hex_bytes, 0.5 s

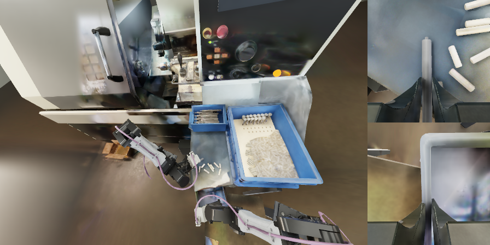R -28 862 -75, -57 82 4, -13 -14 98, 7. L -102 784 160, 70 59 40, 45 8 -89, 13. Camera 805, -19 84 50, 98 22 0

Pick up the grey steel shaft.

800800800800800800FFF7E895A7D77FD8077FAFFF
